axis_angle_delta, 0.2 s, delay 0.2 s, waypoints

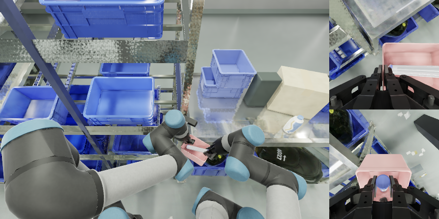R 310 -153 196, 25 34 -91, -80 60 1, 21. L 383 -49 170, 20 -26 -95, -59 -80 9, 3. Camera -74 65 946, 66 0 -75, 0 -100 0

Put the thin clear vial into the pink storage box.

right position: 0.2 0.3 -0.4; rotation: 0.16 0.07 0.98 0.4; gripper: 0.0
left rotation: 0.66 0.71 -0.25 0.1; gripper: 0.0
